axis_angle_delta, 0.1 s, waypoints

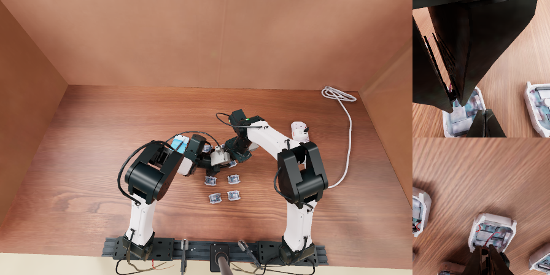R 350 -67 39, -9 19 -98, -84 -55 -3, 5. L 325 -46 23, 8 -88 -47, -100 -9 1, 0. Camera 4 48 859, 48 0 -88, 3 -100 2

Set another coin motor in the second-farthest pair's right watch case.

right position: -0.1 -0.1 -0.4; rotation: 0.67 -0.72 0.17 0.2; gripper: 0.4
left position: 0.0 0.0 -0.6; rotation: 0.52 0.43 0.74 0.8
